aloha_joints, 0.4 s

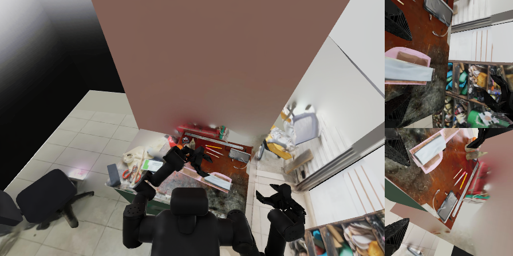R joints 23 -24 -70 -153 6 74 96, 268 -441 175, 75 29 -60, 39 -92 3, 95. L joints -47 12 -42 -108 6 58 -74, 384 -159 126, -21 -82 -53, -98 21 6, 95. Camera -108 -12 1156, 64 0 -77, 3 -100 2
[-0.820, 0.205, -0.726, -1.888, 0.100, 1.013, -1.289, 1.00, 0.400, -0.424, -1.224, -2.663, 0.107, 1.294, 1.673, 1.00]

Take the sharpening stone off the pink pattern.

[-0.994, 0.168, -1.004, -1.785, 0.113, 0.970, -1.246, 1.00, 0.400, -0.424, -1.224, -2.663, 0.107, 1.294, 1.673, 1.00]
